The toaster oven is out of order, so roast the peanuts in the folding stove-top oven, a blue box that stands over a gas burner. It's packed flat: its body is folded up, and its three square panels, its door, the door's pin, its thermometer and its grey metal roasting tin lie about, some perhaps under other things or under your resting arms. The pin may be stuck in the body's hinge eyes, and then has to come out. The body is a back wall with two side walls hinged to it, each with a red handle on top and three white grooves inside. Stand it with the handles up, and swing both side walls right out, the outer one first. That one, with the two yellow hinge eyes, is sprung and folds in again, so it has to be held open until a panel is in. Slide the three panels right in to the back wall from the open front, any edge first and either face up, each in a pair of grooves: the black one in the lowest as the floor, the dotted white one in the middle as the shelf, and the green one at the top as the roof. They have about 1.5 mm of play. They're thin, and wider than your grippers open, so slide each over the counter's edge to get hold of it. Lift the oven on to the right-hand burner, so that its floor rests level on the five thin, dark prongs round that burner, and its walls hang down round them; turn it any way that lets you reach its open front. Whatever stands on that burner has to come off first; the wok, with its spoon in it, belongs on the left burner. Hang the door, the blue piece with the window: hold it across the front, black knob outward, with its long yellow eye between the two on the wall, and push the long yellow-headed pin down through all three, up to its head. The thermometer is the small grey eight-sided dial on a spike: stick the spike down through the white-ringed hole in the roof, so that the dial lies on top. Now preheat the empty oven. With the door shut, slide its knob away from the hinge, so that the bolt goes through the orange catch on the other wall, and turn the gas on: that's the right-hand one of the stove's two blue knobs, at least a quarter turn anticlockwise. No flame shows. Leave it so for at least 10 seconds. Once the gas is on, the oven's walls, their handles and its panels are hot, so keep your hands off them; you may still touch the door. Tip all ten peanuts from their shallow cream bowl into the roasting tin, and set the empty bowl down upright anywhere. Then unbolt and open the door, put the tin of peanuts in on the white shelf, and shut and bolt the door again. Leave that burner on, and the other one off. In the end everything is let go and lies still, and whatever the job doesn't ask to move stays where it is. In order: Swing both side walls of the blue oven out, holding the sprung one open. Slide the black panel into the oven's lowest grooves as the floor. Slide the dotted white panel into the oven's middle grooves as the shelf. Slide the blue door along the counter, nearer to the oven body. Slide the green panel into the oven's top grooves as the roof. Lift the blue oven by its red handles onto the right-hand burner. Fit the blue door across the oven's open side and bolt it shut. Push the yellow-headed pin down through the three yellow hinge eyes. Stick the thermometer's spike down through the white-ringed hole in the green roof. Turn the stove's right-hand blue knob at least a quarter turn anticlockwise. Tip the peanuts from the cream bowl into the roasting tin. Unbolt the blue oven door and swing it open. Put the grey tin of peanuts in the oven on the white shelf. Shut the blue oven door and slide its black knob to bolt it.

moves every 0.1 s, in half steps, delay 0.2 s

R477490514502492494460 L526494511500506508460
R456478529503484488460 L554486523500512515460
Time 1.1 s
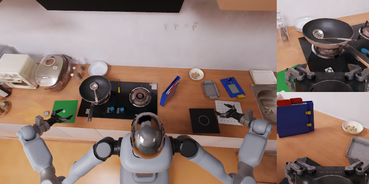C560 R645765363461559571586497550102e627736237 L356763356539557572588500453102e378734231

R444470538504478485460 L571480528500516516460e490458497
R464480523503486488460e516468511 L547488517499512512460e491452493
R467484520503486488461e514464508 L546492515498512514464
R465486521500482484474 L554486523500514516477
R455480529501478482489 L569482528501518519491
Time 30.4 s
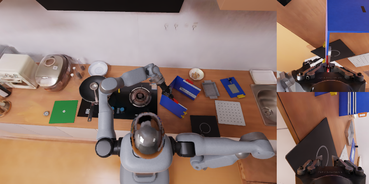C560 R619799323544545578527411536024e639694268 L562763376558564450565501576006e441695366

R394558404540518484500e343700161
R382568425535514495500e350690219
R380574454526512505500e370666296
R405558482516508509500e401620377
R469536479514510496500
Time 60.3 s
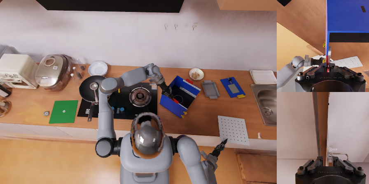C560 R672814311573499569500400499021e587746207 L562763376558564450564501576006e441695366

R502500499500502500479
R500500500500500500488
hold
hold
hold
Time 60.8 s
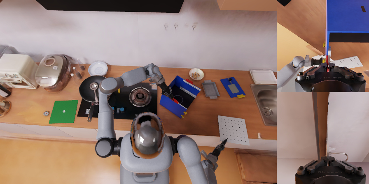C560 R672814312573499568500400499004e587745207 L562763376558564450564501576006e441695366

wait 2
R501478498
R501454498
R495450505502490499497
R487456515502478499497
R483470518501470498497
R478474519501466496497
R476480518501464498497
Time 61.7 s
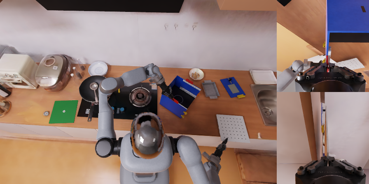C560 R669806314563500578501400499004e591736205 L562763376558564450564501576006e441695366

R479480517501464498497
R478480519499466496497
R478480519499466498497
R476480520501464498497
R478480521501464498497
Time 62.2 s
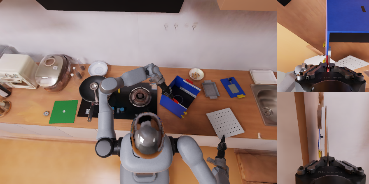C560 R660802319533500594501400499004e601728209 L562763376558564450564501576006e441695366

R480482521501466498497
R480480521501466498497
R478482521502466499497
R478482521502466499497
R477484525501466498497
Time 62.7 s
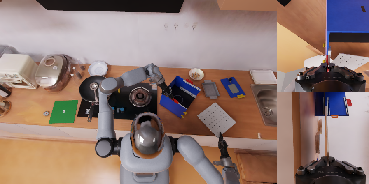C560 R652798324500499600501400499004e613723216 L562763376558564450564501576006e441695366

R474484526501466498497
R474484528502478499497
R478488527502490499497
R475490522502492501497
R478490521502494501497
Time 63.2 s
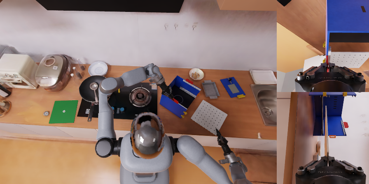C560 R644796329477500597500400500004e621721224 L562763376558564450564501576006e441695366

R483490518
R486490515504496501497
R488488513
R490492512
R490492512502498499497
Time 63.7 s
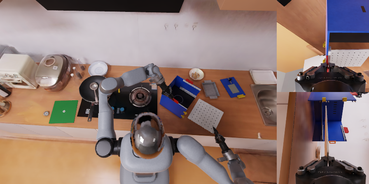C560 R640796332472500596501400500004e622721225 L562763376558564450564501576006e441695366

R490490512e508494508
R492490512502498501497
R493492509
R497494503
R499494504
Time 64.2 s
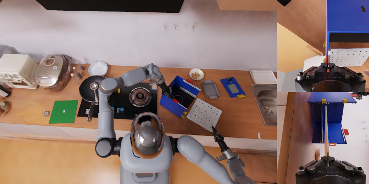C560 R638795334471500596500400500004e623720226 L562763376558564450564501576006e441695366

R499494504
R501492504
R501492504
R499492504
R499492504
R501492504
R501492504
R501492504
R501492504
R501492504
R498492506
R496494507
R495498509
R495498509
R496496505
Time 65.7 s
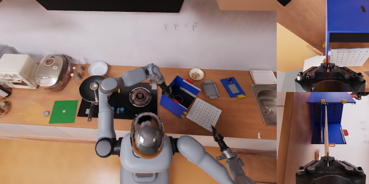C560 R637795335471500596501400500004e623720226 L562763376558564450564501576006e441695366

R497496503
hold
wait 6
R497500503502498499497
R494498507
R491500510
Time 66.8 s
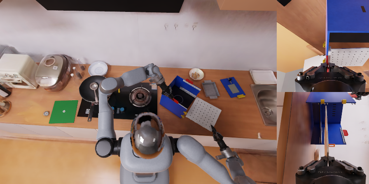C560 R637794336471498596500400498004e623720226 L562763376558564450564501576006e441695366

R489500511
R490500514
R494500513
R490500512
R485498510502502501497
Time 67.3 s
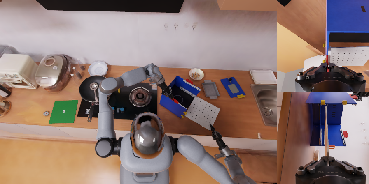C560 R635794338470499595500400498004e623721226 L562763376558564450564501576006e441695366

R478498511502504501497
R479498509
R484498506499502502497
R484498504500504500497
R485498502
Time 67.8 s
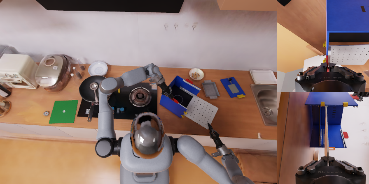C560 R631794340472498596500400498004e622721225 L562763376558564450564501576006e441695366

R485500500
R485500502500502500497
R485500502
R485500500499502502497
R488500499
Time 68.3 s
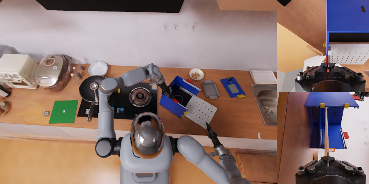C560 R628794341475498597500400498004e621721223 L562763376558564450564501576006e441695366

R492500500
R496500499
R496500499
R496500499
R496500499
R496500499
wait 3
R480500511
R466500524502502501497
R452500537
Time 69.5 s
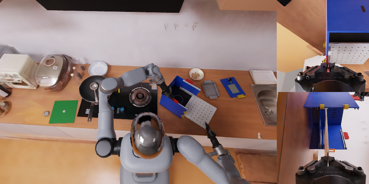C560 R625794341476498597500400498004e620721222 L562763376558564450565501576006e441695366

R446500543
R445498547
R445498549
R443498548e514514516
R443496548e515514521
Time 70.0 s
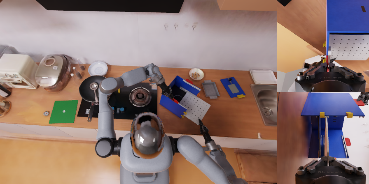C560 R612795352477498597501400498004e620724223 L562763376558564450565501576006e441695366

R465498530
R464498532
R453500541
R446498545
R465498530
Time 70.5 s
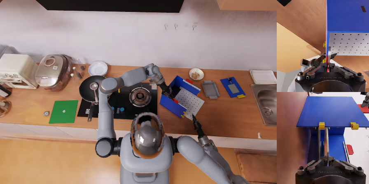C560 R600794361477498597501400498004e622728226 L562763376558564450564501576006e441695366

R470498525
R472500525
R473500524
R478500519
R481500515
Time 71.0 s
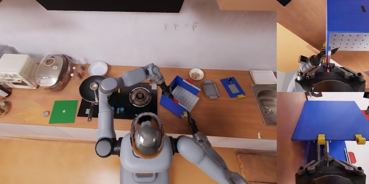C560 R592794368477497597501400498004e623734229 L562763376558564450564501576006e441695366

R486500515
R489500511
R491500510
R491500510
R491500510
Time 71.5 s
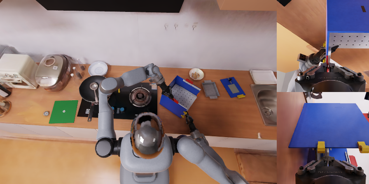C560 R589794370477497597501400498004e623736230 L562763376558564450564501576006e441695366

R491500510
R496500507
R499500504
hold
hold
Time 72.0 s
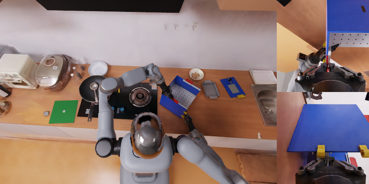C560 R587794372477497597501400498004e623737231 L562763376558564450564501576006e441695366

R501500502499498498514 L500500500500500500519
R501500502501498498512 L500500500500500500519
R502502501500500500509 L500500500500500500515
R504510499
R505510497
R507510498
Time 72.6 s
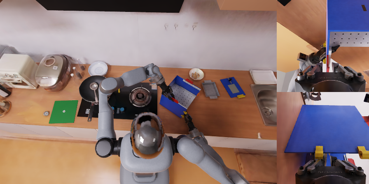C560 R586793373476496597501400496015e624737231 L562763376558564450565501576024e440694366

R507510498
R507510498
R507510498
R507510498 L479482515
R505508497 L461464529
R502506499 L460456539
R516504488 L468472526492486498500
R529502477 L471484515483476495500
R545504465 L467496505478472496500
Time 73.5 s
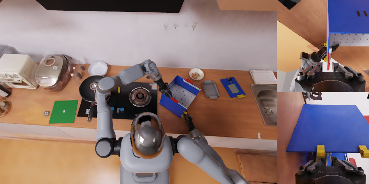C560 R587794372476497597501400497015e623736231 L556756381561562451562502579024e434693365

R553504459 L469500498476472497500
R561506459498502499535 L464500494476470497500
R565504462498504499535 L461500497476470497500
R568502486491514510524 L456500494478470498500
R572500510486522521507 L455500496480470498500
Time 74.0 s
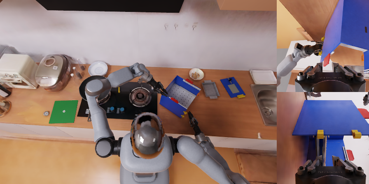C560 R600794362476497597502400497043e622730227 L546755384576550459537518591024e415696360

R562490522489524524500 L450498494479470500500
R561488525489524524500 L448500494479468502500
R533490515494512513500e505488504 L469502491487482501500
R534488518494512513500e507486504 L467502491489484501500
R556496524488522521500 L455500498482472503500
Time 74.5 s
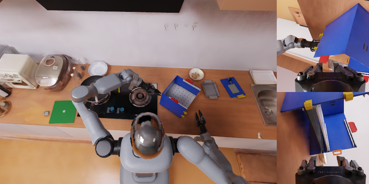C560 R616793366495505600520402506049e621727224 L535754385585544472513533594024e398698352

R533490517492512512500 L462502502489480503500
R533488517494512513500 L467502493489484503500
R556494522488522521500 L451500499484472504500
R534488518494514513500 L463500500489480501500
R532486519494512513500 L465502490489482503500
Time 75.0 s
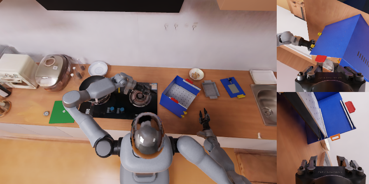C560 R630793371512516598539409511049e621725225 L524753386589544488490545589024e385699341

R556494522487522523500 L448500500484472506500
R534484520494514513500 L461500499491482504500
R531484521497512512500e513496514 L464500494491482504500e474486459
R554496523490520522500e519496522 L446500501484470506500e463486440
R535490522492512512500 L459502499491482504500
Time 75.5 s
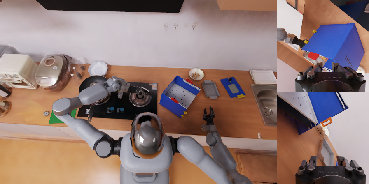C560 R641792375523526594554417510049e622726226 L514753386589545500473553580024e375700329

R538490521495514511500 L462502494491484504500
R556498524490522522500 L441502502485470508500
R566490533489524524500 L431498503483466508500
R569488534488524521500 L435498496484468506500
R566492531492524521500e529502545 L430498499485468508500e476504431
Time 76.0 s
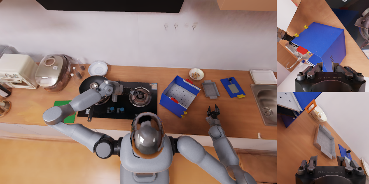C560 R654792380533541585571430506049e626727232 L499752388584551517451560563024e367699315

R564490530497526520500e530500548 L430498499485468508500e478504436
R541496518497516510500 L461498499493482504500
R538494519507518506500 L459500497491482504500
R549502518509528513500 L437500501485472508500
R533502515506518508500e517498530 L456498502492480506500
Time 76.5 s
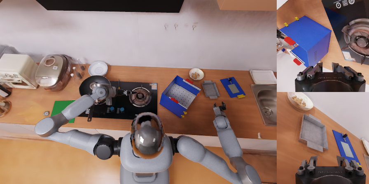C560 R667791386541549577580441494049e632728241 L485751389576558530435563543024e362702301

R534498518507518506500e519488535 L459498499493482504500
R546508515507526510500 L439498502488472505500
R535502516507520506500 L453496504493480504500
R533504515506520508500 L456494502493482504500
R543506518509526511500e521486550 L438496506488472507500
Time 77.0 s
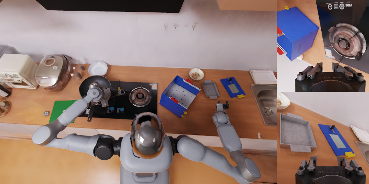C560 R678792389553548570582449473049e636730249 L470751390565565540425562521024e360706292

R537500517507520506500e519478543 L452494507493478504500
R535504516505518505500 L453494504493480504500
R545508517509524511500 L434498504488474505500
R537502517506520508500 L448494506493478504500
R539500515507520506500e516468554 L446496508493478504500
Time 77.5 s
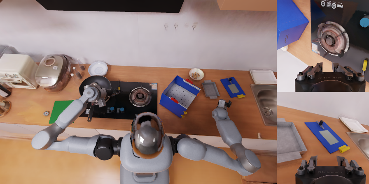C560 R688794393563548561578461450049e640727261 L455751390551573546419559496024e360710287

R545504519510524509500 L436498507491474504500
R539504515505520505500 L443496509493478502500
R539502515505520505500 L444496507493478504500
R543506516508524508500 L432496506491472504500
R541500516505520505500 L442496507493476502500
